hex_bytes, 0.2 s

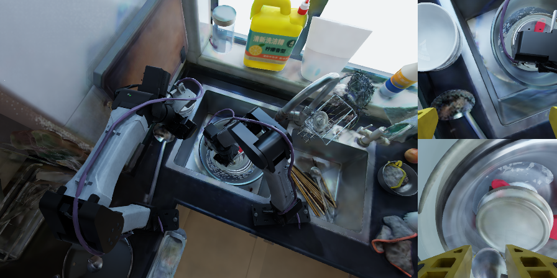R 79 894 257, 16 99 -1, 63 -10 77, 27. L -104 596 306, 28 91 30, 74 -1 -67, 94. Camera 969, -1 93 37, 100 1 0

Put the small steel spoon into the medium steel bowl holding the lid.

8027FD81C7FD7F57F792F80080080080080080000C
